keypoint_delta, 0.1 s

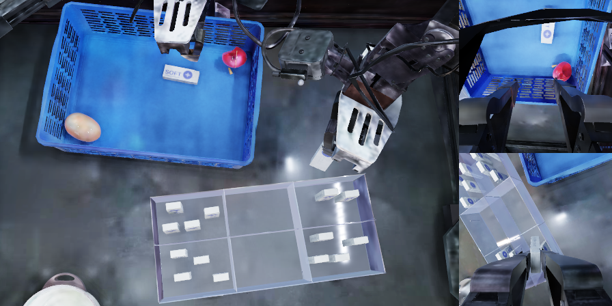R 150 538 149, -23 96 -19, 39 27 88, 8. L -23 581 310, 20 97 -15, 13 12 98, 38. Camera 729, 4 97 24, 100 -4 0

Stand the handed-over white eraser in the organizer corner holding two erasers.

R489524444528515538507502529 L515527508468500533461512524
